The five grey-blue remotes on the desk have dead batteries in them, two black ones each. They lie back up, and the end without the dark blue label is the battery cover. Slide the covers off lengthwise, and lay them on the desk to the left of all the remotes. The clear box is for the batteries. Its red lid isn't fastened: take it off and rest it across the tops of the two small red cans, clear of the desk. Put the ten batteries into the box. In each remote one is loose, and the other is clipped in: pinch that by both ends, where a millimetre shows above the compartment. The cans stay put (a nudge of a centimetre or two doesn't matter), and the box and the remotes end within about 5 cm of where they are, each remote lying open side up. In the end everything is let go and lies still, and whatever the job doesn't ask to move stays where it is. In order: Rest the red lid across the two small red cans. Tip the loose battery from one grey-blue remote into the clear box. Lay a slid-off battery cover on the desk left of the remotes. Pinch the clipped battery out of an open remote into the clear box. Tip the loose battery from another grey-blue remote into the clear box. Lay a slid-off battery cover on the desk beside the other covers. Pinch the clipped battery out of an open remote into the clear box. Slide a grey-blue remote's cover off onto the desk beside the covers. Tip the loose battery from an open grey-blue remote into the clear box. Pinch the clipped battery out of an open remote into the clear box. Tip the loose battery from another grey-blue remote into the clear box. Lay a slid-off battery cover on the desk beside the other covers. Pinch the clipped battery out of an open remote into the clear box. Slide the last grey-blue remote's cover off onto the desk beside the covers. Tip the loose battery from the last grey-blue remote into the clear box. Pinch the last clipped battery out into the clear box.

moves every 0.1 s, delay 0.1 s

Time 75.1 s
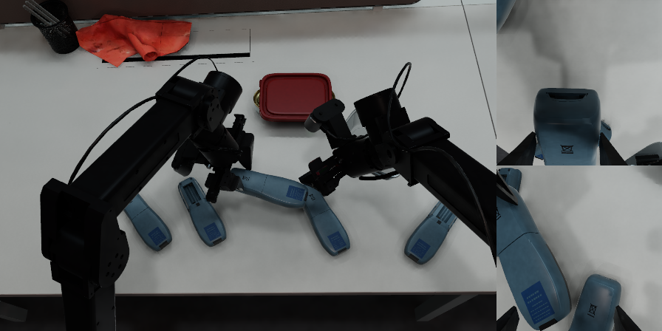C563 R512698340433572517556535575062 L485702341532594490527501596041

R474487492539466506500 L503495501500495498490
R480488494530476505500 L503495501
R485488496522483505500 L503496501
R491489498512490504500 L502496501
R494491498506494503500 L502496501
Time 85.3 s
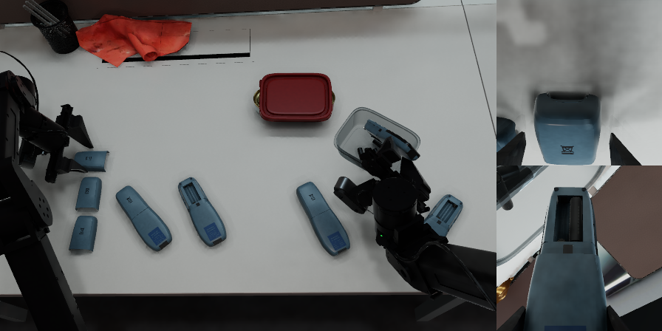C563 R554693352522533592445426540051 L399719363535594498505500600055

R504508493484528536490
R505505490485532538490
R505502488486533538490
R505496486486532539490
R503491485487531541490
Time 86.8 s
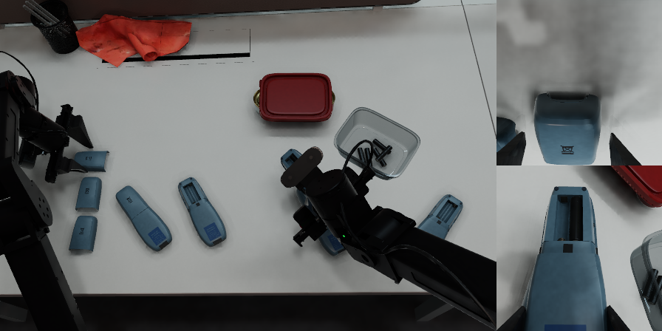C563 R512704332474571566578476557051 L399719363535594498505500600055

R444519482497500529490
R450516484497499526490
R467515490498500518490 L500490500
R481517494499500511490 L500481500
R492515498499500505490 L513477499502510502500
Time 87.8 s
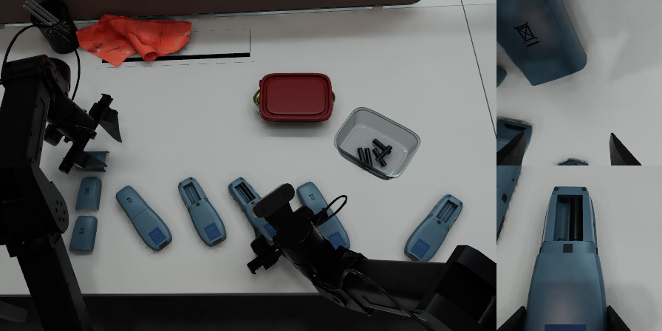C563 R492719326452561564582504557051 L423710361526596492559490580055

R498500498499499501514 L565501493512557506500
R499500498499499501514 L563502489512557506500
R499493498499499501512 L562501484512558505500
R500488497 L562501481512559505500
R500476497 L561501476511560505495
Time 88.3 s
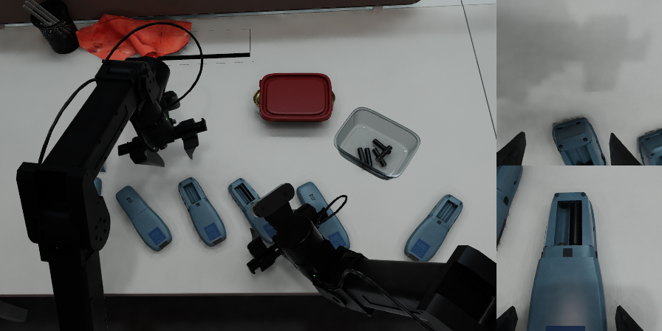C563 R492716326452560564582505558064 L455710353512599492599488500055

R500469497 L561501473511561505495
R505481491504500501460 L554500474509556505500
R510499484508501501460 L549500477508551505500
R511509485509501501460 L534501484506537505500
R507504491509501502469 L522501491504525504500
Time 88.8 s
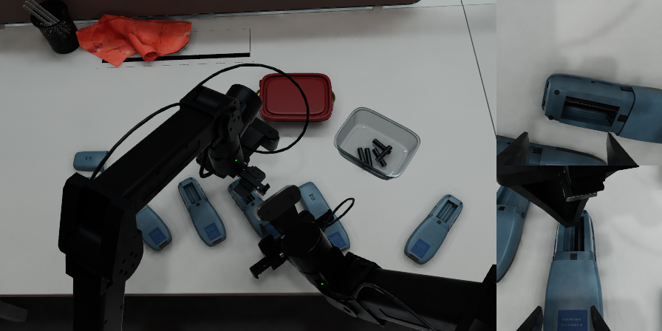C563 R495711321451554568582502558018 L481710340502600498566497425051

R502499497506501502482 L510501498503513502500
L502502501502505501500
L499502502
R501503499 L500501502
R501503499 L500500503
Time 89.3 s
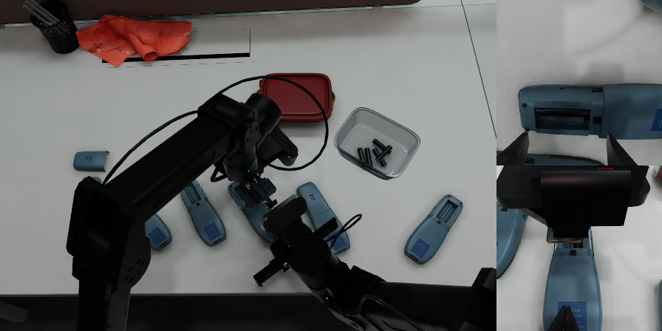C563 R495710321450549571582501557000 L482711339500600499558499419051

R501502499 L500500503
L501500502
hold
hold
hold
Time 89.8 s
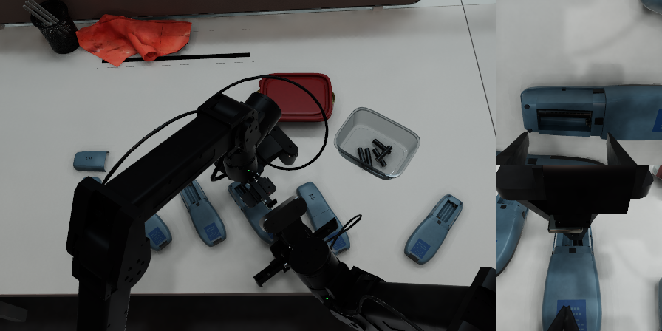C563 R495711320450550571582500557000 L483710339500600500558500418051

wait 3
R501507501 L500506502
R501513503 L499511504500501500500
R501514503 L499513504
R499510502 L498513502
R498508502 L499511501
R498508502 L499511500
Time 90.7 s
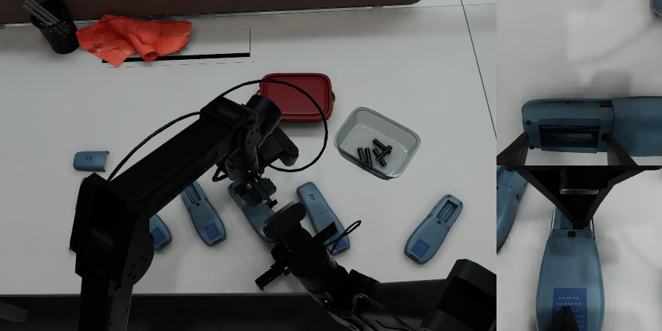C563 R495717320451551571582499557000 L483715341500600501557501418051

R498504501 L498511499
R499503500 L498511499
R500503499 L498508500499500501487
R500503499 L498508500499500501487
R500503499 L498508499499500501493
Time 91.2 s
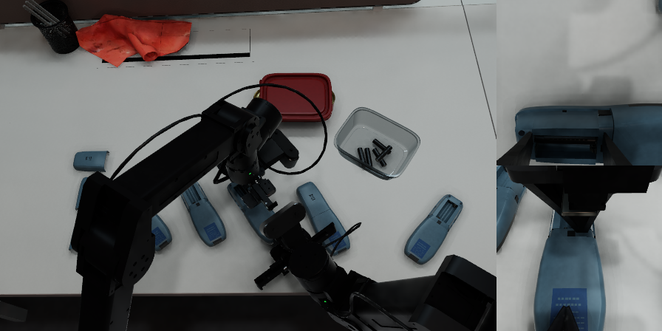C563 R495717321450549572582500557000 L483716341501600502557501418042

R500503499 L498507498
R501503499 L498508498
R501503499 L499508498
R501503499 L499507499499500501507
R501503499 L499507498
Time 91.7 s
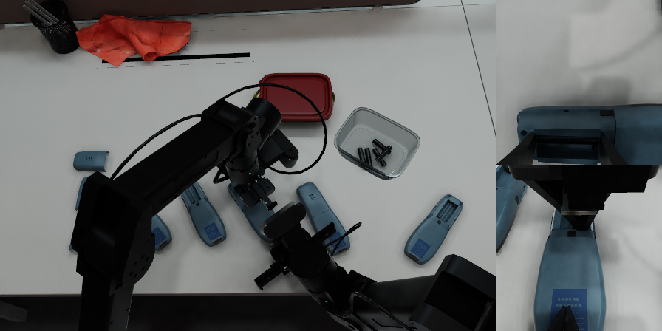C563 R495717321450549572582500557000 L483716341501600502557501418042

R501503499 L498503498
R501503499 L499498498
R501502499 L499494498
R501502499 L498491498
R501503499 L498484497
R501503499 L498479497
R501489499 L498477497
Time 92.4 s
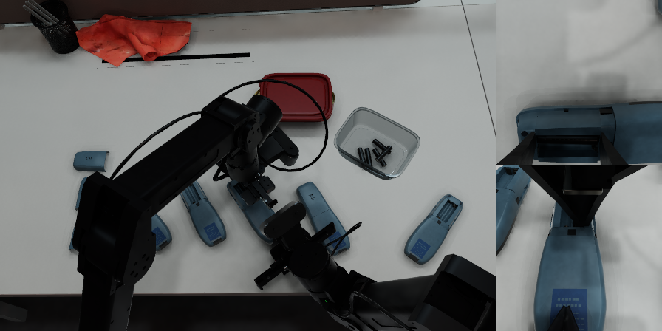C563 R494717321449548572582501557000 L483713341500600501556501417042

R502475499 L498476497
R501477500 L499483498
R496480504503501503500 L499491498
R496487504503501503500 L499495498
R495486505504501504500 L499495498
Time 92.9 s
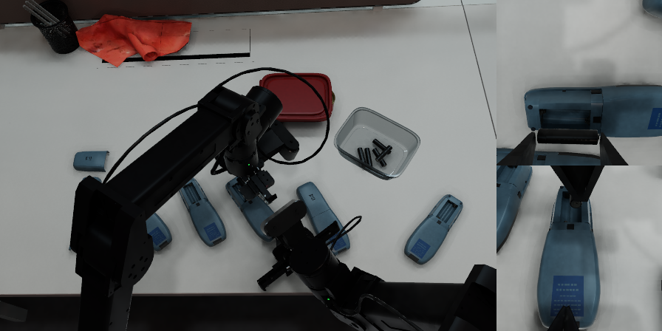C563 R496715319452554569581499558000 L482708341499600501556501417042

R495485506504501504500 L499495499
R495485506504501505500 L499495499
R496487505504501504500 L500496499
R497491503503501502500 L500497500
R499496502
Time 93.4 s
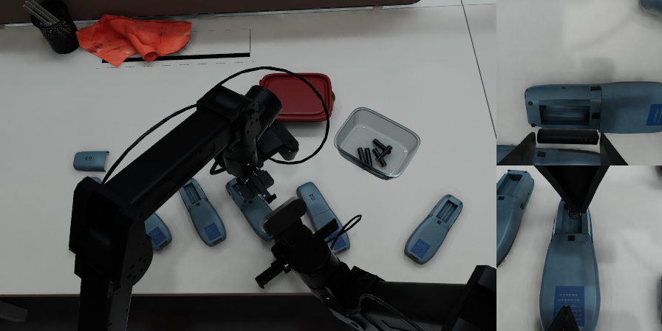C563 R495712321451550571582500557000 L482707341499600501556501417042

R500498501
hold
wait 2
R508495500499501500514 L508498504503498498500
R516489499498503499510 L517496507505497496500
R533490497495506497531 L535492515511494492500
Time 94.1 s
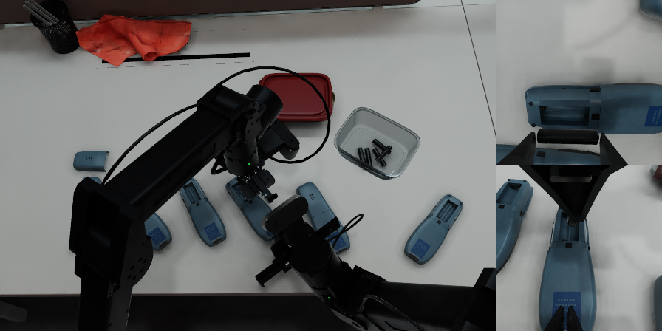C563 R497708321451549572583500556011 L485706342501600503558502418042

R548494496492509496524 L548490521515492489500
R554507496491510495537 L559491527518490486500
R552517495492510495525 L564492530518489484500
R537521494493507496521 L565494532519488483500
R523517496495504498510 L566495532519488482500
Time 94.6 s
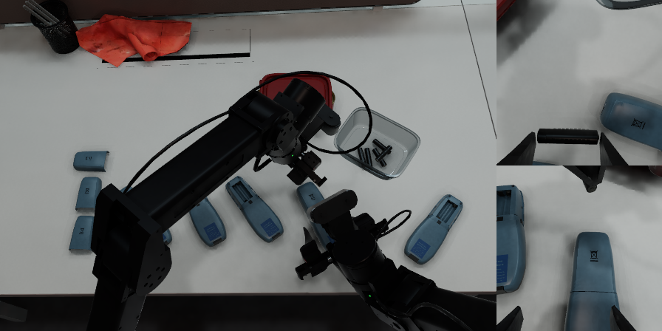C563 R520709320466558574591499542061 L511701352520593531570509429042

R510510498497501500505 L567498533519488481500
R502505497 L567499534519489479500
R498502498 L562501532518490480500
R498503498 L558502530517491480500
R499503498 L541507522512493486500
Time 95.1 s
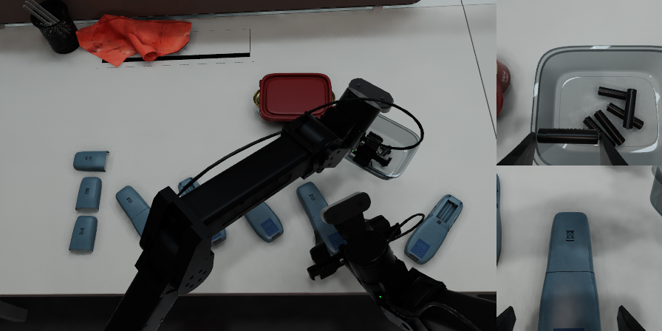C563 R522710320467559573591500541066 L541703366537572558582504442042

R499503498 L526513515508496490500
R500503498 L511518510504497495500
R500502499 L506520507503498497500
R500502499 L502518504
L501514504
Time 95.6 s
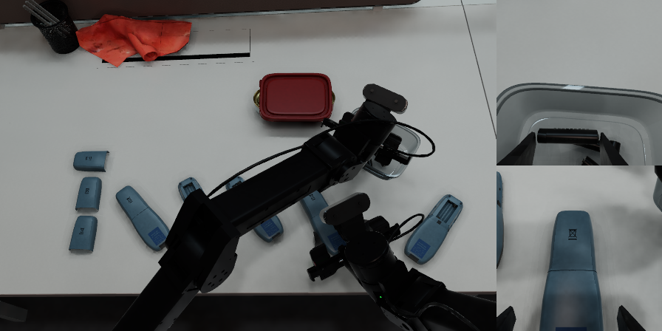C563 R522711320466560573591500542066 L548711369540566563584502445042

L502506504
L501503504
L501502503
L501502503
L501502503
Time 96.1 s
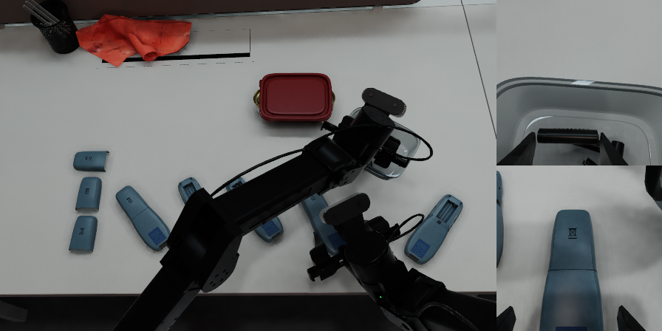C563 R522711319466560573591500542066 L548712369540566564584501446042

L501502503
L500502502
hold
hold
L500500500500500500514
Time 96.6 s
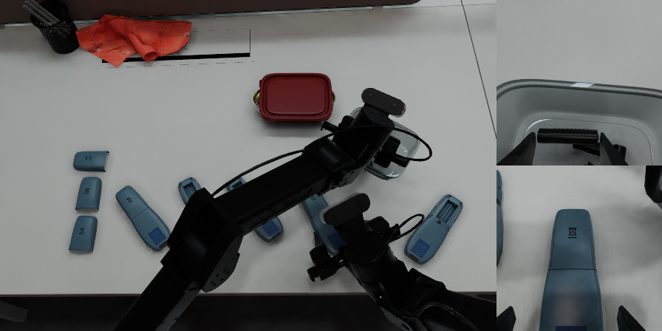C563 R522711319466560572591500542066 L548713370540565565584501446042

L500501500500500500510
L500501500500500500505
hold
hold
hold
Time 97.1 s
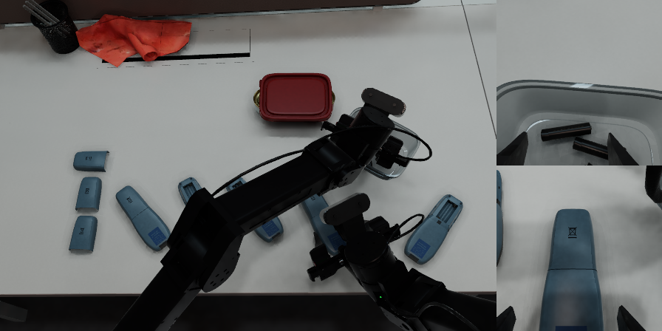C563 R522711319466560572591500542066 L548713370540565565584501446052

L500492500
L500483500
L496472496496498499500
L492465491493496499500
L478471478480487497500
L467484465468479496500
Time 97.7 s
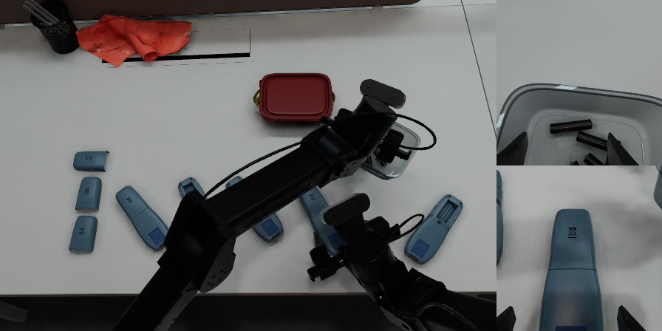C563 R522711319466560572591500542066 L545703367537571561588495453052

L459500456461473498500
L455507454460470500500
L454510454462466503500
L454512454464465506500
L459517456469468508505
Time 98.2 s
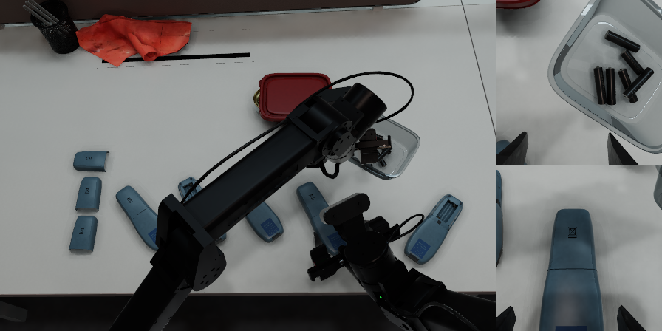C563 R522711319466560572591500542066 L526703349516595525598482507052

L462519460472470510505
L473513471480478508500
L480508478486484507500
L490503487493492504500
L495501491496497502500
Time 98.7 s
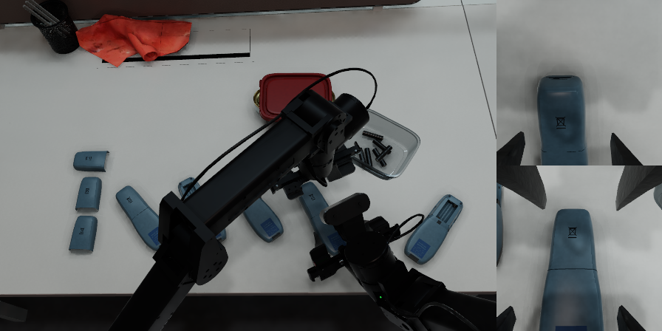C563 R522711319466560572591500542066 L515709338501600501591499540057

L497500494497499501500
L498498495
L498497496
L498497495
L498498497
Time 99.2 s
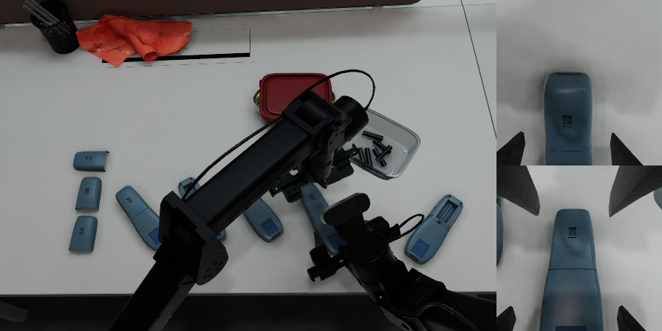C563 R522711319466560572591500542066 L515709337500600500591500541057

L499499498
hold
hold
hold
hold
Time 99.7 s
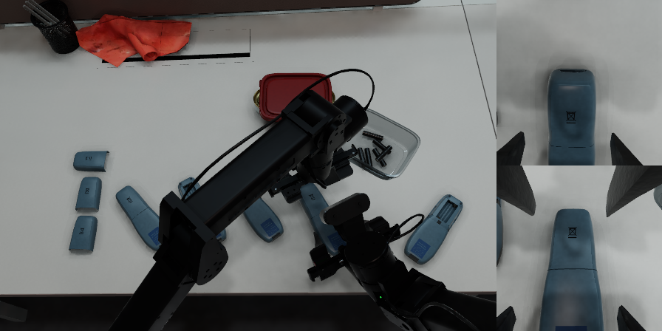C563 R522711319466560572591500542066 L515709337500600499591500541057

R501509501 L501508499
R501518501 L502516498
R500520501 L503518500
R498516503 L505515502
R498509503503500501500 L504509503
R498504502 L503505502
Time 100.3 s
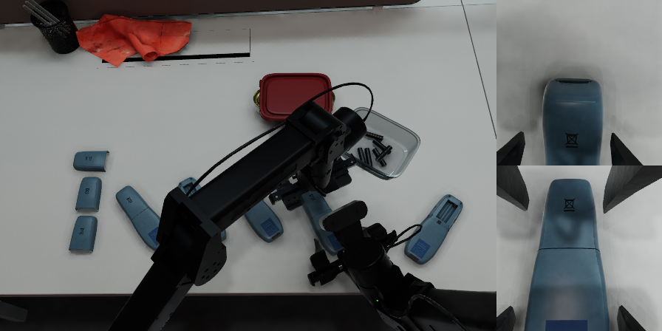C563 R523721319467562572591500542066 L515717336499600498591502541057

R499499503 L502501502
R500498503 L501498502
R501498502501501500460 L501498501
R501498502501501500460 L501498501
R501498502501501500460 L501498501
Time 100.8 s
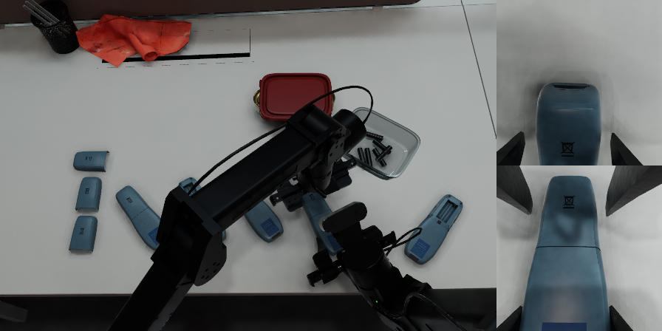C563 R523721319466561572591500542053 L515718336499600498591501541057

R500498502501501500460
R500498502501501500460
R501498502
R500498501
R499498501
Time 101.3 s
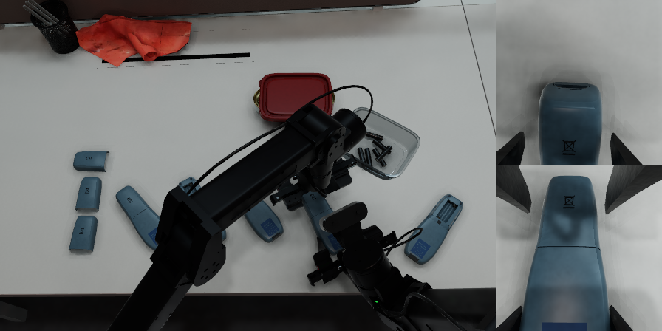C563 R523721320467560573591500541053 L515717336500600499591501541057

R499498501
L500500500500500500460
L500500500500500500460
L499500500500500501460
L499500500500500501460
L499500500500500501460
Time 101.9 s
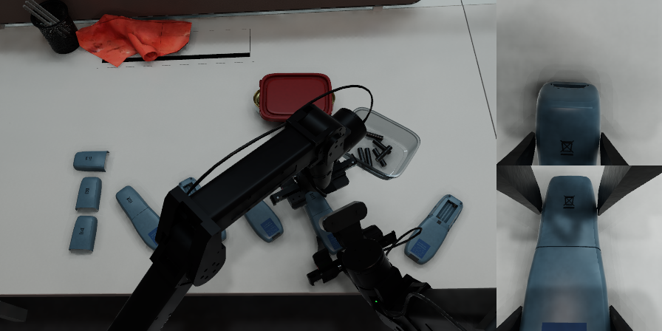C563 R523721320467560573591500541053 L515717336500600499591500541042

L499501499500500501460
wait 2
L498501503
L496501506
L494501509
L493502512
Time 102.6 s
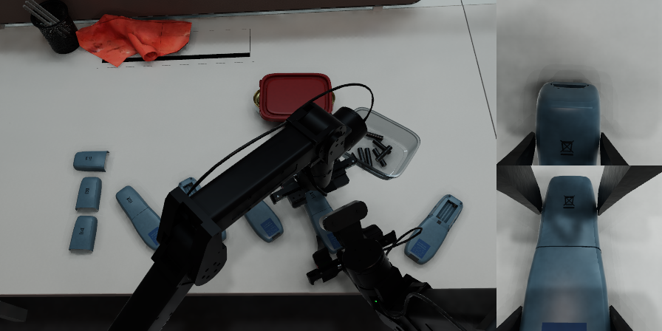C563 R523720320467560573591500541053 L515717337500600499591501541042

L492502514
R501502499 L490502517
R501502499 L490502516
R501502498 L490502515503499502490
R501502498 L491502514504499502490
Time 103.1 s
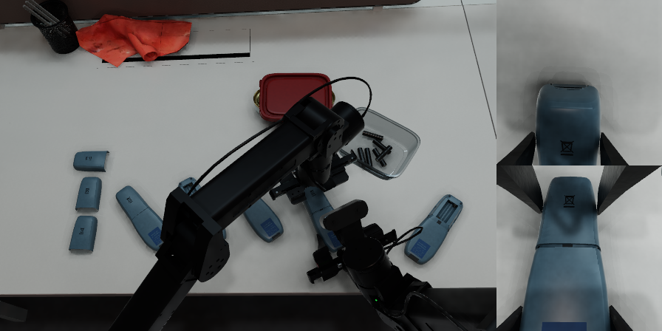C563 R523720320467559574591500541053 L516717338502600495592500540042

R500502498 L491502514504499502490
L494502509
L498501503
L499500501
hold
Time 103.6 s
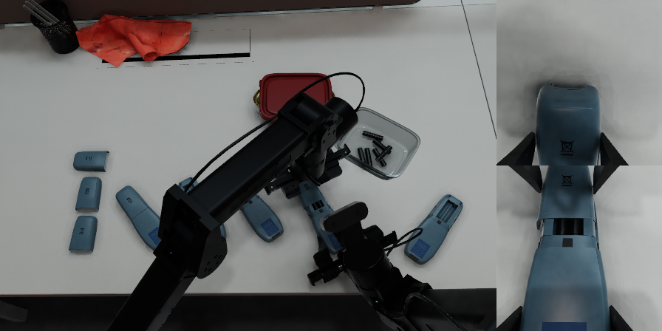C563 R523721320467560573591500541053 L513718341500600499591501542042

hold
L500494499
L501489498
L500483493
L499483487
L477485491
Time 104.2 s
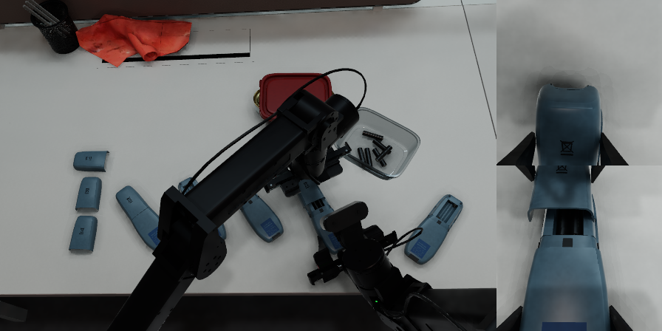C563 R523721320468560573591499541053 L512713339499600499591502541042

L455486500
L442488510502498498490
L439491513502499497490
L440494510
L440495509501501498490
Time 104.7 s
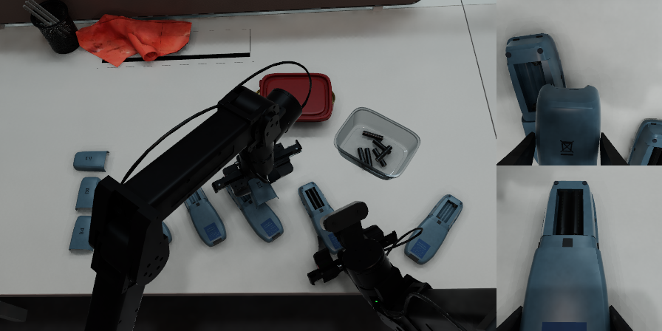C563 R523721320468560573591499541053 L484708340498600498590503543042

R500491500 L439496509
R500483500 L439497508
R504472505499500495490 L439499508501501498490
R509467509498501489490 L439500508
R522463519495503475490 L438500508
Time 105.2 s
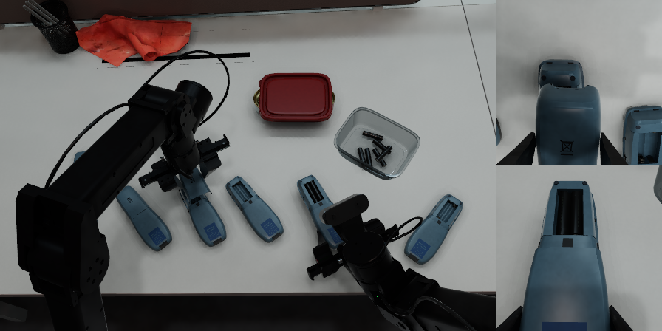C563 R523710322470561573591496541053 L451707343498600498589503545042

R534464527493504464490 L438500508
R541468531489504457490 L438501508502501498490
R542473530485503455490 L438502508
R542481529481502455490 L438503508
R542484530479502456490 L438505509
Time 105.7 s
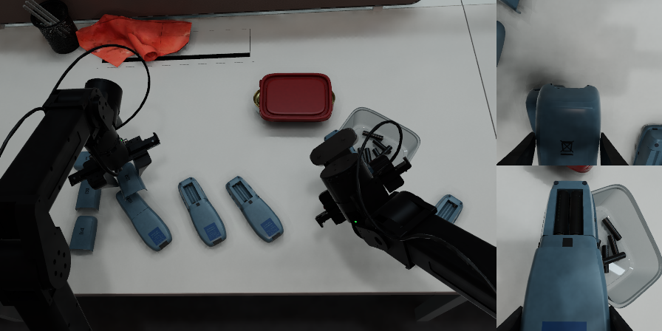C563 R537692341515576564578451540053 L419707345499600499589502546042

R536494523481498459490 L438508509501502499490
R531501515485494462490 L438510509
R521506507491487465490 L441510509
R511507504496482467490 L445510507
R504506504499480467490 L464513505
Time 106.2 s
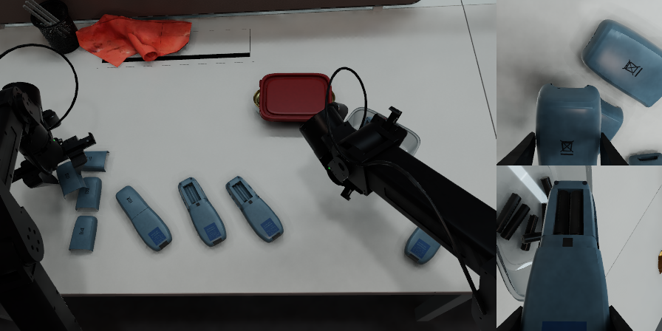C563 R548694349550567554536427558053 L388711349498600500589502546042

R502505505499480467490 L480516504500501498490
R503499505502479467490 L494516505
R504494506504477468490 L500515506
R502487507506476469490 L501512505
R499483508508476469490 L501510504
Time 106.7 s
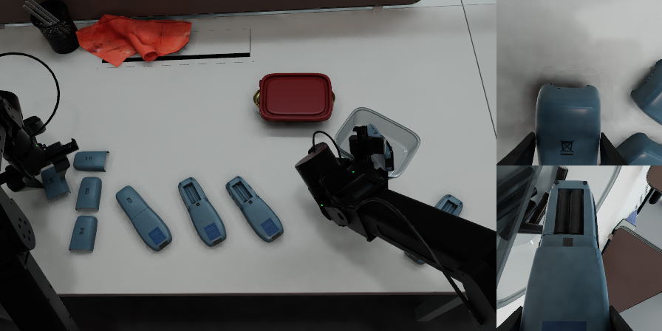C563 R549698351552542575476423559053 L383717349499600498589502545042

R497484505508479469490 L501506503
R495484504508482470490 L501504503
R495487503507487477490 L502503503501500499514
R496491501505491483490 L501503503502500499514
R497494501503495491490 L502502503501500499512
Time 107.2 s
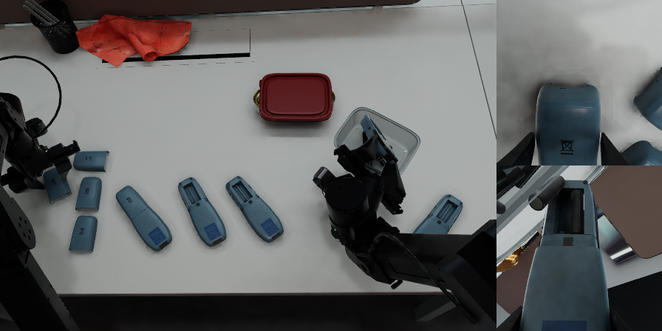C563 R548694353541515590434436540053 L383719349499600499589502545053

R498496501501497496490 L502501503
R499498501 L501501503
L501501501
hold
hold
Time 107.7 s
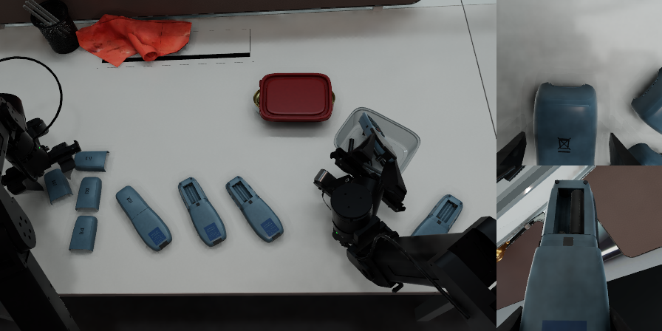C563 R547693353539513591431438538053 L383719349499600499589501545055

hold
hold
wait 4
R500500499499503506490
R500501499498506511490
R502502498495512520490
